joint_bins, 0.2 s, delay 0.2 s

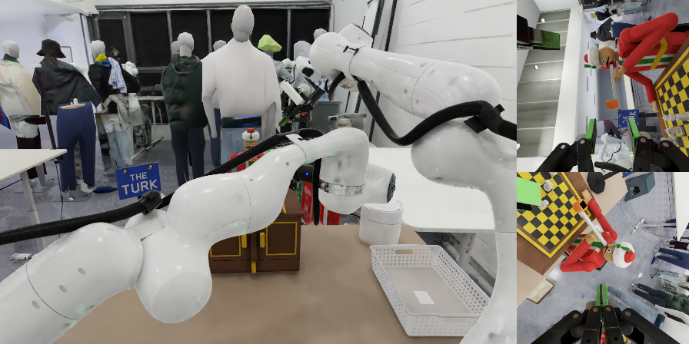R joints -2 28 28 -57 15 114 -126, 730 -98 430, 31 58 -76, 46 61 65, 1. L joints -62 59 7 -37 82 75 -4, 598 -60 344, 68 74 -1, -2 0 -100, 43. Camera -309 -22 623, 94 0 -33, 0 -100 -1

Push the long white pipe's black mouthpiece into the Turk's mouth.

111 106 129 102 145 127 114 3 124 89 126 68 132 140 111 130
